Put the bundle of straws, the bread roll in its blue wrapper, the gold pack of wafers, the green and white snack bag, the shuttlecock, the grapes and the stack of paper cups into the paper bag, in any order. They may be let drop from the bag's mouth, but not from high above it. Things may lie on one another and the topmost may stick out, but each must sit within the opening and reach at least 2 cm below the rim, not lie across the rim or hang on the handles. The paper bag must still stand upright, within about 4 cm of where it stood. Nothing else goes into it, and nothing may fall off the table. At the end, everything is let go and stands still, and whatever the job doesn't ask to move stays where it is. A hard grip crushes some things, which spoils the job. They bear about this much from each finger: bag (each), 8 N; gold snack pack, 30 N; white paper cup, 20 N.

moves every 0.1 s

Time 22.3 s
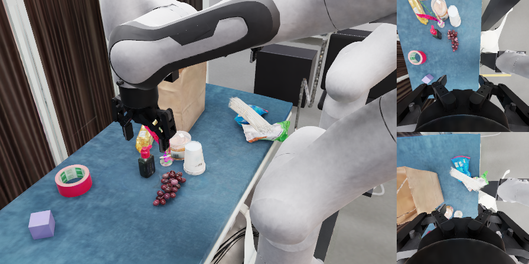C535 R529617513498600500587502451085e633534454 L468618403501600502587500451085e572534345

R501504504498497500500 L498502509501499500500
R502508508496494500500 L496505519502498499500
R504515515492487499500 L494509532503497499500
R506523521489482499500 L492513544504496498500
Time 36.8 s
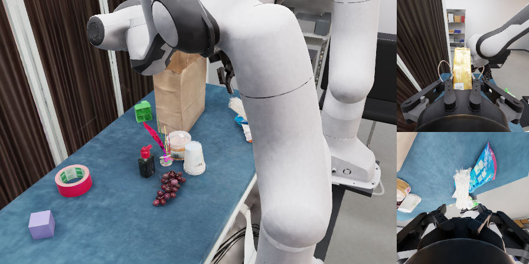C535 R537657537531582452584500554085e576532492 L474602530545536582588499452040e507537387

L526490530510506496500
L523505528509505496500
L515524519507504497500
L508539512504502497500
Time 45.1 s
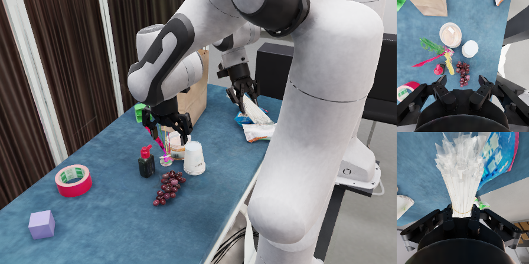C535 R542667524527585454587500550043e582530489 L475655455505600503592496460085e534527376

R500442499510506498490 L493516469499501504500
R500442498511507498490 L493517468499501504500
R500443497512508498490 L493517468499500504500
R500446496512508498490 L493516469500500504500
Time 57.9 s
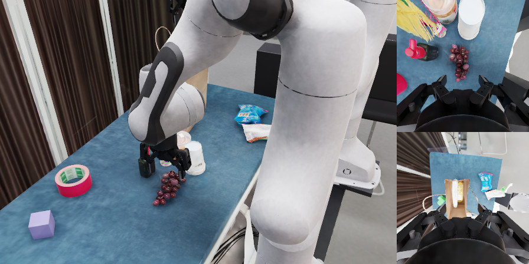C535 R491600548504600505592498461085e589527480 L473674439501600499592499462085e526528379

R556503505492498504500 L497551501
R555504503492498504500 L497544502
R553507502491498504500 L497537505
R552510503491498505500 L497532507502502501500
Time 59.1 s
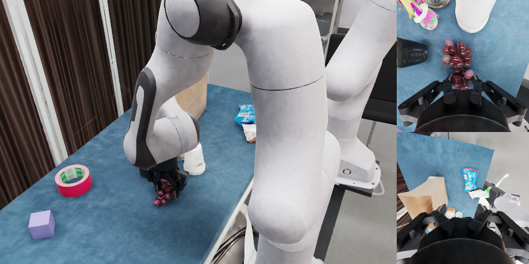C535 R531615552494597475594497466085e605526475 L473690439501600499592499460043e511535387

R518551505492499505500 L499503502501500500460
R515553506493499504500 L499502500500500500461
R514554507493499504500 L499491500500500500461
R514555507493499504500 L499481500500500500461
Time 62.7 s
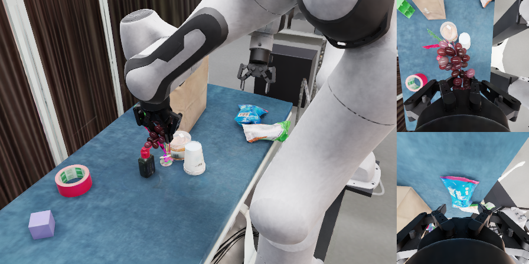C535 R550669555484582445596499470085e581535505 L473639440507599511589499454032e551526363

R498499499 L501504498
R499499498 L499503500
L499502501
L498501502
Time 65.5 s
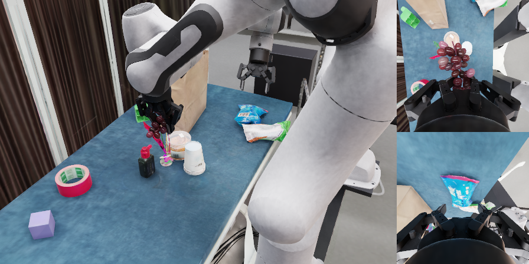C535 R550669555484582445596499470085e582535504 L473637449507599514588500452032e548526365

L507486551503501495490
L507486551503501495490
L507486550503501494490
L507486550503501494490
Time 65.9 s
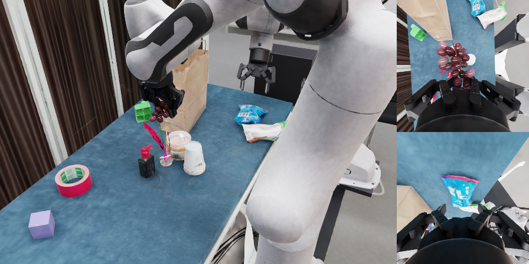C535 R550669555484582445595499470085e582535504 L474633464510598519587501450032e542526370

L508485550503502494490
L508485550503502494490
L509484550503502494490
L509484549503502494490
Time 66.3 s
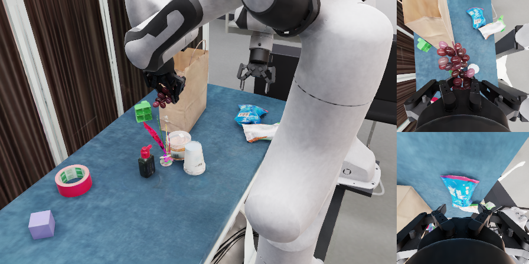C535 R550669555484582445595499470085e582535504 L476629478512596524585502448032e536526375

L509484549502502494490
L508484549502502493490
L508483550502501493490
L507483550503501494490
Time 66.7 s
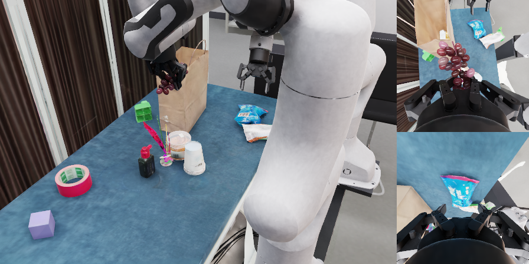C535 R550669555484582445595499470085e582535504 L478625491516595527584501446032e530528380

L507483550503502494490
L508483550503502494490
L508483550502502494490
L508483550502502494490
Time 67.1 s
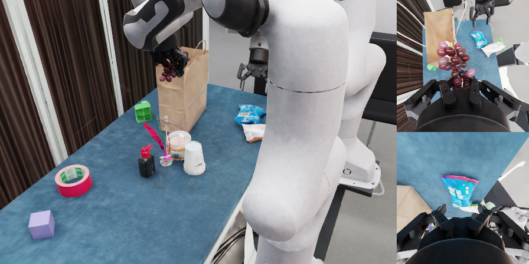C535 R550669555484582445595499470085e582535504 L479621505519593531583502444032e524530386

L507483550502503494490
L506483550502503495490
L505483549502503495490
L504483549502502496490
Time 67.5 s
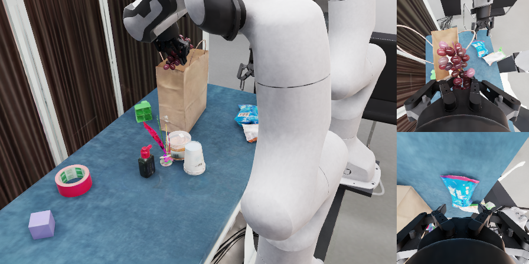C535 R550669555484582445596499470085e582535504 L482617519524590536582501442032e519534392

L503482549501503496490
L503482549501503496490
L503482549501503496490
L502482549502503497490
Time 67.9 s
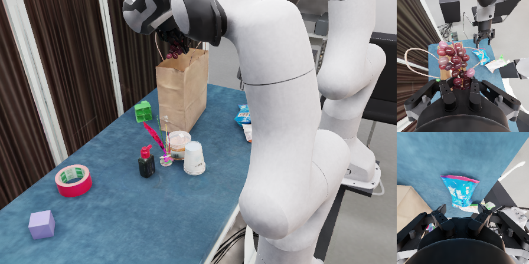C535 R550669555484582445596499470085e582535504 L483613532528588538580501440032e514539400

L502493546501502497490
L501504543501502497490
L500520530
L498532519
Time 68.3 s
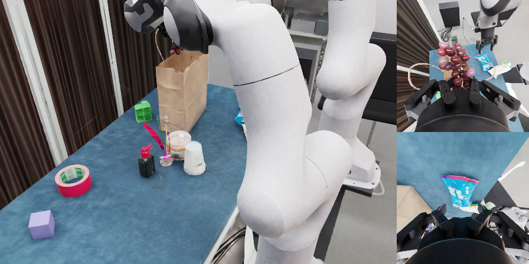C535 R550669555484582445596499470085e582535504 L485614542530586540579501439031e510545407

L496534510
L495531507
L496517505500501502540
L498505503501501502540
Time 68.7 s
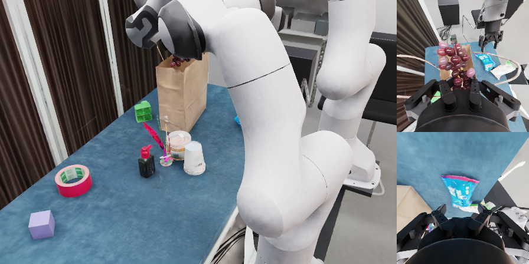C535 R550669555484582445596499470085e582535504 L484627545533586539580497440035e507550411

L499496501501501503540
L499492500501501503533
L499492500501502503525
L499492499500502503517
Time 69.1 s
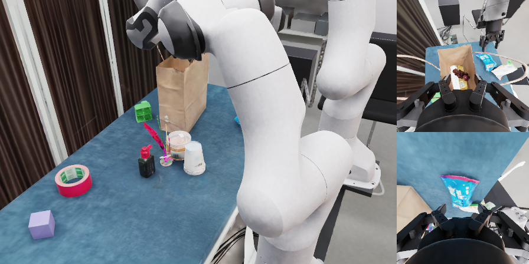C535 R550669555484582445596499470085e582535504 L484627545532586539580498440063e506550411

L499493498500501502508
L499494498
L500496498
L500498497
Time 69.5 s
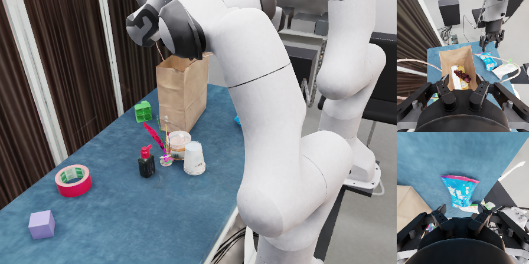C535 R550669555484582445596499470085e582535504 L484625546530587540579500439072e507550411

L500500497
L500501497
L500502497
L500502497
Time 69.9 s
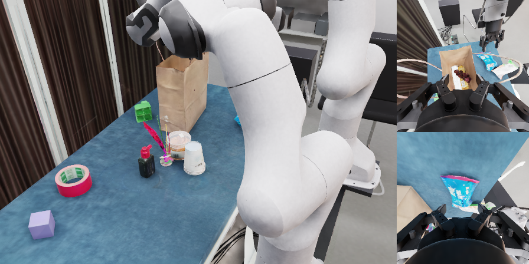C535 R550669555484582445596499470085e582535504 L484625546530587540579500439072e507550411

L498493494
L496484492
L494471489
L493460487
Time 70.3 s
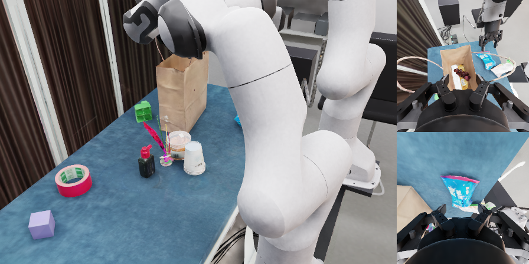C535 R550669555484582445596499470085e582535504 L482622543531587539579500439072e507548409

L498450486498500501500
L503443487497500502500
L510443486493500505513
L515446485490500507513
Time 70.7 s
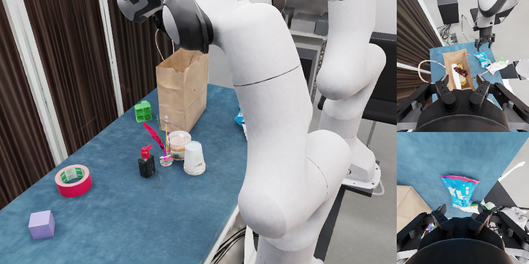C535 R550669555484582445596499470085e582535504 L483607538528589535578500438078e510544405

L516461488490499508511
L515474492491499507500
L509489498494499505500
L504498501496499502500
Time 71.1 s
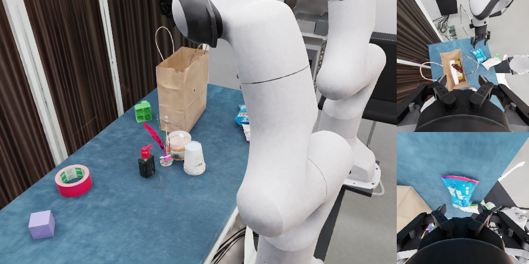C535 R550669555484582445596499470085e582535504 L487598534522594528578500437085e514541403

L499501503
L498501504
L498500505
L500500506
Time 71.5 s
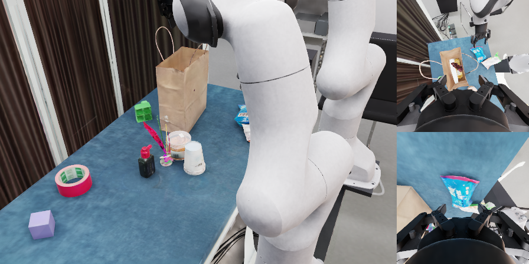C535 R550669555484582445596499470085e582535504 L487598533521594526578500438085e514541404

L501500507
L501500507
L500500505
L499501503
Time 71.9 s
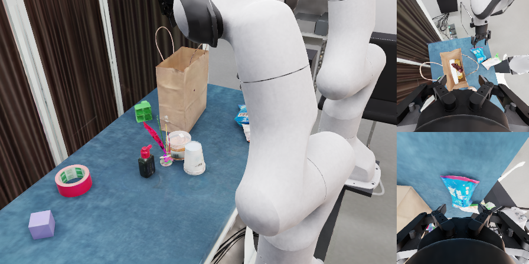C535 R550669555484582445596499470085e582535504 L487598535521594526579499438085e515542405

L498501501
hold
hold
hold
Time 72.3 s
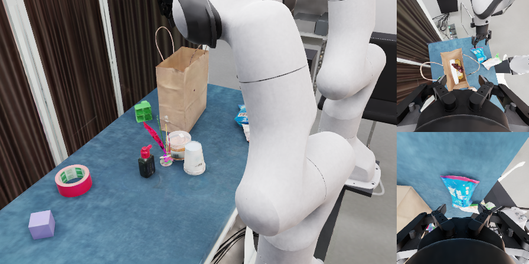C535 R550669555484582445596499471085e581535504 L487598535522594526579499438085e514542405

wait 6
R497504491 L502505492500503501500
R494509482 L502512486499507502500
R490515471500501501500 L503521475499512504500
R488520463 L504529466498516505500
R487522462501503501500 L503532459499518506500
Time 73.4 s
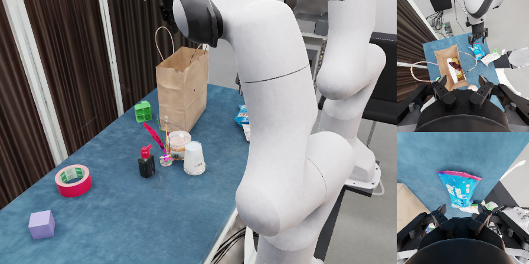C535 R548673549485582444596498472085e581535504 L488604531522595522572499430085e515541404

R488523465501503502500 L503533456499518507500
R490523475501503502500 L503533456500518508500
R493524483501503502500 L504533455501519508500
R495526491501503502500 L504534455501519508500
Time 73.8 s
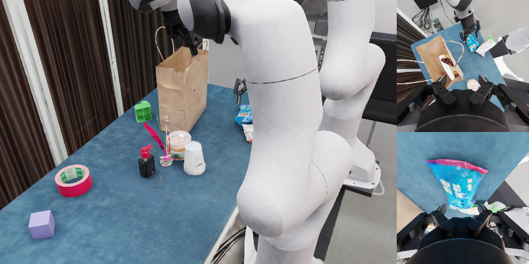C535 R546679542485582444595497470085e579536504 L488614521521596515558500419085e517538399

R497528496501502502500 L504534455501519508500
R497527498501501502500 L503535455501519508500
R497525498 L503535455501519508500
R496522500501500503500 L503534455501519509500
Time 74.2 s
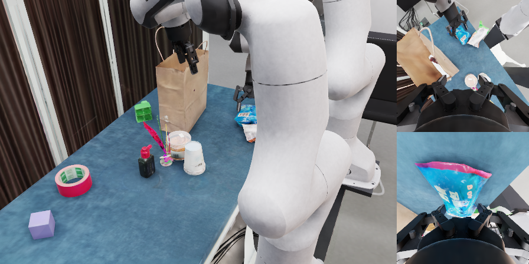C535 R546686540485582444595496470085e575539507 L490623510519598510542501409085e520534394

R496520501501501503500 L502534455500519509500
R496515503502501503500 L502534455500519509500
R496510503502501503500 L502533455501519508500
R496506503502501503500 L502533456501519508500
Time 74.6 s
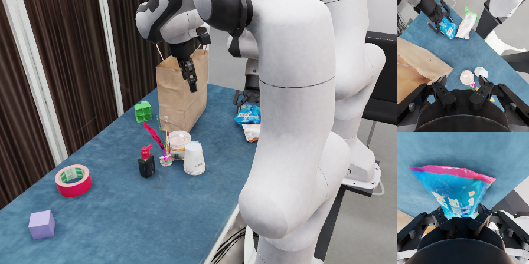C535 R546690540486582444595496470085e573540509 L491633499515599505525502403085e523532390

R496503502501501503500 L502533455501519508500
R496502502501501503489 L502534455501519508500
R497502502501501503489 L502534455501520508500
R498502501501500502492 L502533455500520508500
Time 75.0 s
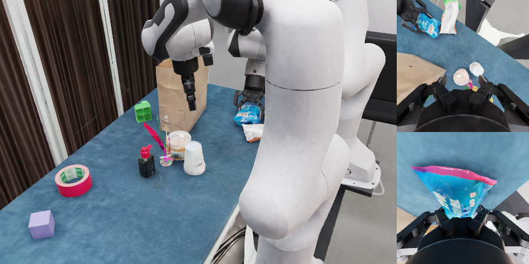C535 R545690541483582445595498469074e573541509 L491642490511599502509501400085e526531388

R500502500 L501533455500519509500
R500502500 L501532456501519508500
R501503500 L501532457501519508500
R501491500 L500526462501516507500
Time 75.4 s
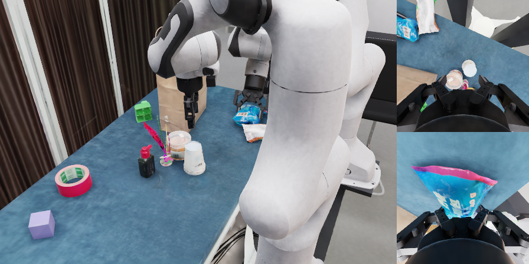C535 R544690541482582445595500469074e573540509 L493653478505600499488499401085e528529385

R501480500 L499520468501513506500
R499465503503498501500 L498511478502509505500
R497451504504496501500 L497505485502506504500
R497443504505494501500 L497501490502503503500
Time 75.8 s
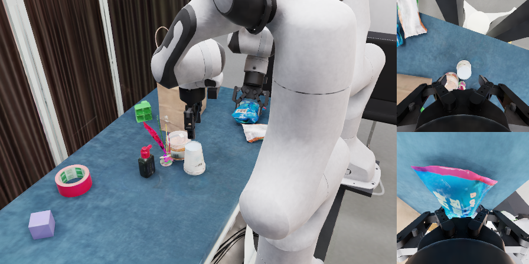C535 R543685544482583448596503471074e575538506 L493657473502600497481498402085e530529384

R496437503506493502500 L497499493502502503500
R495435500507492502500 L497499494503502502500
R496436498508491502500 L497500493503502502500
R496438498509490502500 L498501493502501502500
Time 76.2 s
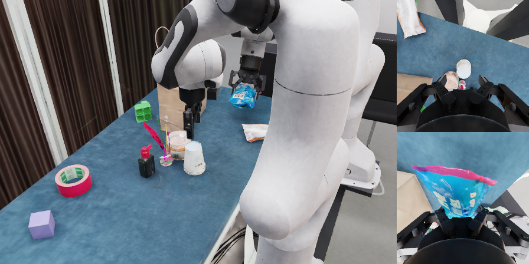C535 R539671548482587454598509480074e583532498 L492657473501600499479499402085e530529383

R496439499509489503500 L499501494
R497444499509489502500 L500500497
R498448499509489502500
R499453498508490502500 L500499502
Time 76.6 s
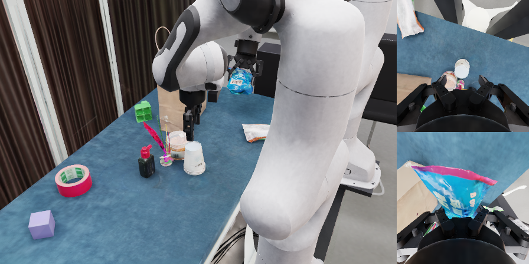C535 R535657552482591463598516492074e591528490 L492657471499600500479499402085e532528382

R500458498507491501500 L500500502
R501463497506492501500 L500500502
R503472495504493500500 L500501502
R504476495503494499500 L500501502
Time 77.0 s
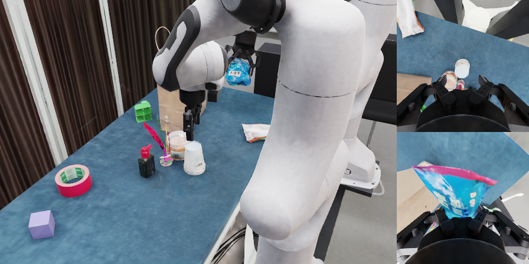C535 R533649553481593468598520500074e596527485 L492657471499600500479500402085e532528382

R505479495502494499500 L500501502
R505480495502495498500 L500501502
R505480496502495498500 L500501502
R505480496502495498500 L500501502
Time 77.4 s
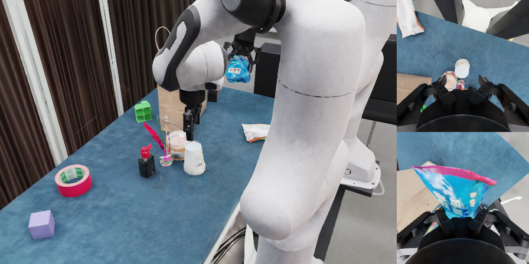C535 R533646554481594470598521504074e597527484 L492657471499600500479500402085e532528382

R505480496502495498500 L500501502
R505480495502495498500 L500501502
R506482495501496498500 L500501502
R506485494500497498500 L500501502
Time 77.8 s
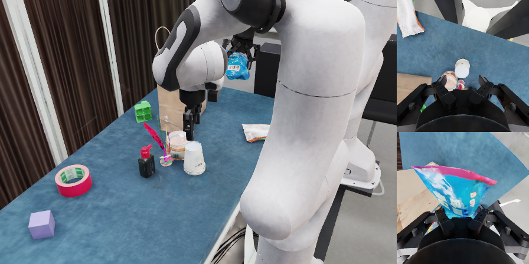C535 R532644555481594472597522507074e598526483 L492657471499600500479500402085e532528382

R507487493500498498500
R508489493499498497500
R508490493499498497500
R508490493499498497500
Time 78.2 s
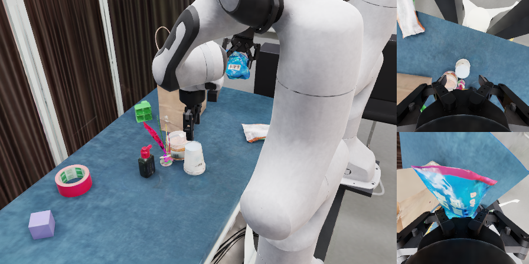C535 R532643554482594472597521509074e599526482 L492657472500600500479500402085e531528382

R506490495
R504492496
R503495498
R502499499
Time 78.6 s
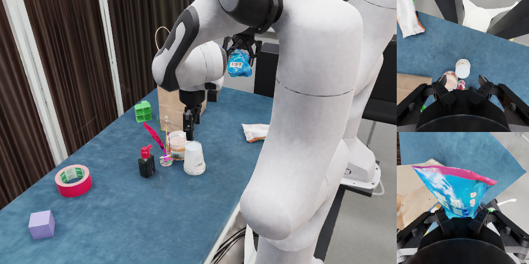C535 R533640553483594471597520510074e601526481 L492657472500600500479500402085e531528382

R501502500
R501503500
R501503500
R500503500
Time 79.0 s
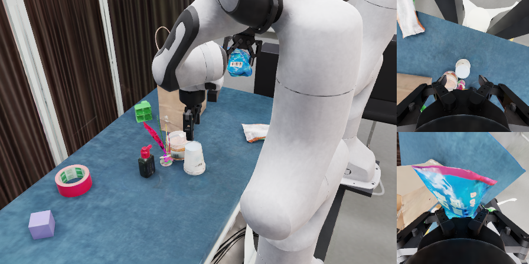C535 R534640553483594471598520509074e601526481 L492657472500600500479500402085e531528382

R500503500
R500503500
R500503501
R500502501
R499502502
R499501502
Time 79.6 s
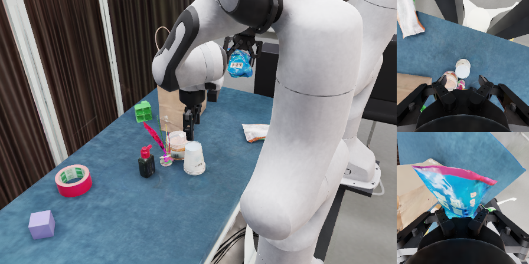C535 R534640553484594471598520509074e601526481 L492657472500600500479500402085e531528382

R499500502
R499500502
R499500502
R499500502
R493493507503498502500
R488487513506495503500
R477474523510490505500
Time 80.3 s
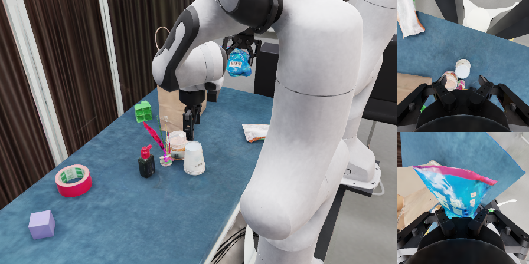C535 R532639555483595473597521511074e601526481 L492657472500600500479500402085e531528382

R469464530514485506500
R463456536517482508500
R460453539518480508500
R459452540519480508500
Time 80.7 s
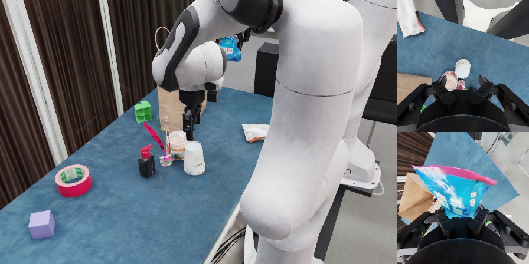C535 R523629564479597484593524527074e600526481 L492657472500600500479500402085e531528382

R460453540519480508500
R459455540519479508500
R459457539518479507500
R459461532518479507500
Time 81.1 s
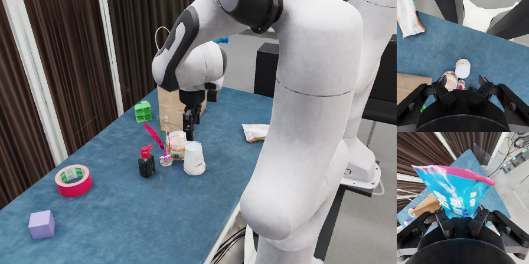C535 R511613576471596500582525551074e598526482 L492657472500600500479500402085e531528382

R459465526519480507500
R459471513519480507500
R459475501519480507500
R462482486518480507500
